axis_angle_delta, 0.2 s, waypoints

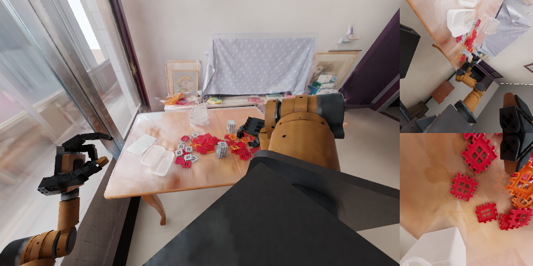R 397 -697 36, 11 -8 -99, -96 24 -12, 50, tips -93 -73 149, -110 -131 149, -80 -143 149, -38 -90 42, -19 -109 35. L 523 40 328, -39 -92 2, 92 -39 10, 69, tips -93 70 152, -117 143 154, -92 160 151, -37 91 42, -18 109 35. Base. Head -38 42. Camera 79 -39 685, 59 -46 -66, -61 -79 0

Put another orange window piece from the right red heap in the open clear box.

right position: 0.2 0.7 0.8; rotation: 0.59 0.73 -0.35 0.4; gripper: 4.9; thumb: -0.1 0.1 0.1; index: 0.0 0.0 0.0; middle: -0.1 -0.1 0.0; ring: 0.0 0.0 0.0; little: 0.0 0.0 -0.1
left position: 0.0 0.0 0.0; rotation: -0.90 0.14 -0.41 0.1; gripper: 6.8; thumb: 0.0 0.0 0.0; index: 0.0 0.0 0.0; middle: -0.1 0.1 0.0; ring: 0.0 0.0 0.0; little: 0.0 0.0 -0.1
base: 0.0 0.0 0.0
head: 0.2 0.0
